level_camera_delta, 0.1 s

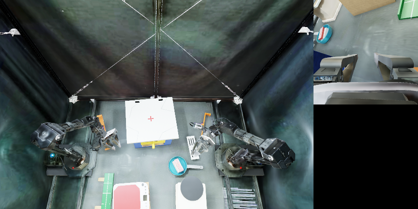R 214 1017 216, -75 16 -64, 7 -94 -32, 37. L -218 1157 286, 59 58 -56, -79 54 -28, 30. Camera 1238, 2 90 45, 100 -2 0

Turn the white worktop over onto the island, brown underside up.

R500515538491514500501 L503489527510484486501
